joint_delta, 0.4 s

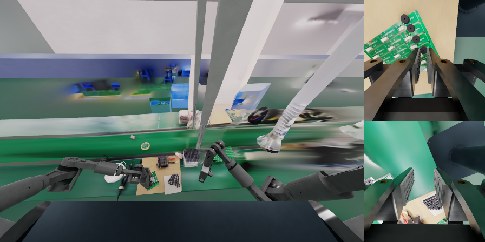R joints -82 106 67 -104 4 106 153, 312 -145 190, 0 0 -100, -92 39 0, 29. L joints 52 83 -3 -78 -40 58 1, 308 243 36, 0 0 -100, -100 1 0, 9. Torso joints 334. Base. Camera 57 0 956, 73 -1 -68, 0 -100 1

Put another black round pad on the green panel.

R500500500500500500500501 L500508506524495483506497
